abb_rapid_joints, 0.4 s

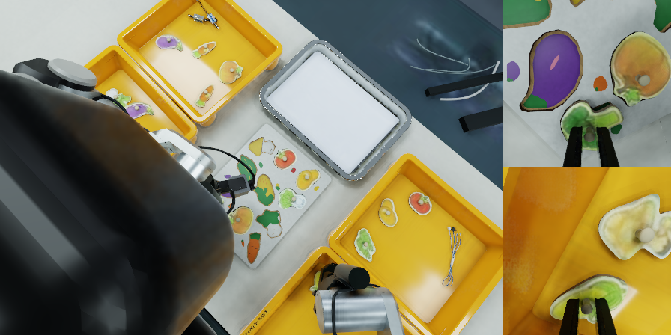R joints -22 -60 35 -113 -44 71 16, 216 -289 19, 0 0 -100, -88 -48 0, 10. L joints -46 35 -65 -115 32 84 34, 169 40 29, -1 -13 -99, -43 -90 12, 10. Camera 175 -91 855, 16 15 -98, 69 -72 0
T_ROB_R: MoveAbsJ [-21.8,-60.5,34.6,-112.5,-43.5,71.1,16.5], vmax, fine, tool0;
T_ROB_R: g_MoveTo 9.9;
T_ROB_L: MoveAbsJ [-45.8,35.3,-65.1,-115.2,31.6,84.3,34.0], vmax, fine, tool0;
T_ROB_L: g_MoveTo 9.5;

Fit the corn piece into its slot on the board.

T_ROB_R: MoveAbsJ [-21.8,-60.7,34.5,-112.9,-43.7,71.3,16.5], vmax, fine, tool0;
T_ROB_R: g_MoveTo 0.0;
T_ROB_L: MoveAbsJ [-46.5,34.2,-65.7,-114.0,31.4,86.4,33.5], vmax, fine, tool0;
T_ROB_L: g_MoveTo 0.0;
